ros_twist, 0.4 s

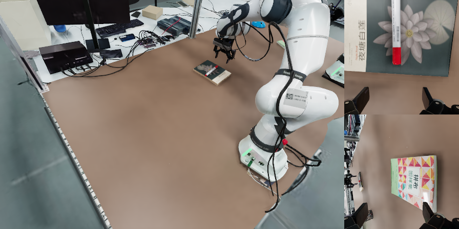R 349 -821 168, 28 76 -58, -20 -54 -82, 87. L 560 129 60, 0 0 -100, 99 17 0, 84. Camera -56 1151 773, 46 -46 -76, -63 -77 8

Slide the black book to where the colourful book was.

right_twist: {linear: {x: 0.000, y: 0.000, z: 0.000}, angular: {x: 0.00, y: 0.00, z: 0.00}}
right_gripper: {position: 0.088}
left_twist: {linear: {x: 0.004, y: -0.017, z: -0.028}, angular: {x: 0.00, y: 0.00, z: 0.00}}
left_gripper: {position: 0.084}
